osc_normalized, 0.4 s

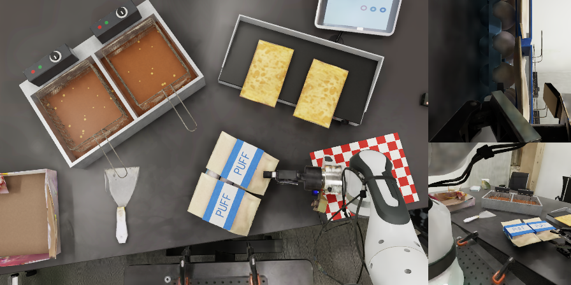R 479 -121 69, 6 98 -17, 8 17 98, 50. Camera 451 -1 1072, 13 5 -99, 1 -100 -5

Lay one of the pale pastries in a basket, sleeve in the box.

[0.001, -0.005, -0.002, 0.003, 0.007, 0.000, 0.85]
